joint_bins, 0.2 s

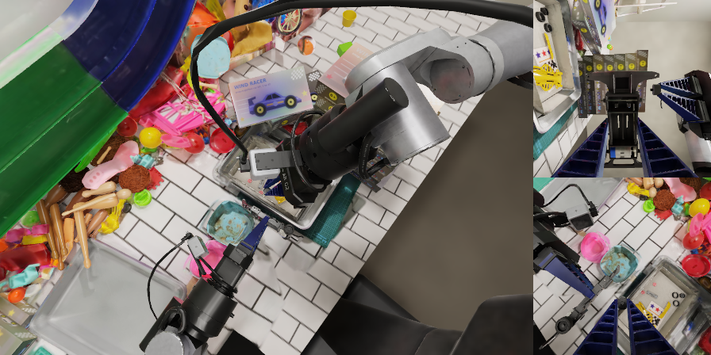R joints -80 -73 66 -120 -82 55 -71, 409 -84 268, 34 45 -82, 79 -61 0, 14. L joints -28 33 -31 -79 131 53 100, 379 -39 209, 19 -98 -5, 2 -5 100, 36. Camera 310 38 771, 22 -26 -94, -76 -66 1

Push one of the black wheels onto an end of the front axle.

127 129 127 128 126 128 124 0 122 121 131 145 132 141 138 0
